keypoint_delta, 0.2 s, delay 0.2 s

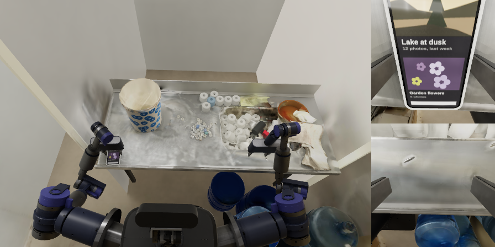R 439 1194 519, -1 100 5, 100 1 0, 90. L -412 1233 540, 0 100 0, 100 0 6, 81. Camera 1377, 1 85 52, 100 -2 0

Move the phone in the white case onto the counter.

L571480516493499497514501496
